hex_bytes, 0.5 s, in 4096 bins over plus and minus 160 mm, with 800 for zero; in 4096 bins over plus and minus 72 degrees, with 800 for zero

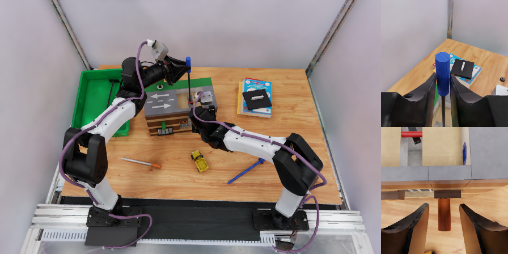R 43 839 522, -11 54 83, 99 0 13, 42. L -16 617 612, 87 -14 48, 48 -1 -88, 15. Camera 960, 0 86 51, 100 0 0

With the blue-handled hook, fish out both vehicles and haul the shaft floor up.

84485958182D78B80D89B800800800800800800FFF
